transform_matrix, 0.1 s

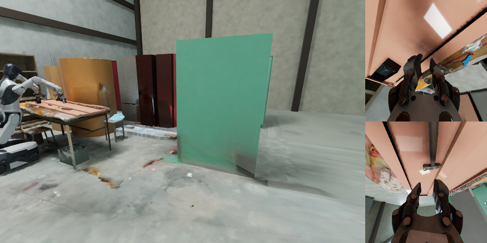R 446 -599 136, 10 -30 -95, 99 3 10, 31. L 468 210 117, 9 7 -99, -79 -60 -11, 16. Camera -1482 -3700 657, 88 39 -28, 40 -92 0
right matrix: 0.006 0.995 0.102 0.446 0.953 0.026 -0.302 -0.599 -0.303 0.099 -0.948 0.136; gripper: 0.031
left matrix: 0.602 -0.794 0.089 0.468 -0.799 -0.598 0.065 0.210 0.002 -0.110 -0.994 0.117; gripper: 0.016

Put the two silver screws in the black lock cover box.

right matrix: 0.006 0.995 0.103 0.446 0.953 0.025 -0.301 -0.599 -0.302 0.100 -0.948 0.136; gripper: 0.032
left matrix: 0.694 -0.716 0.081 0.454 -0.720 -0.693 0.040 0.177 0.027 -0.086 -0.996 0.114
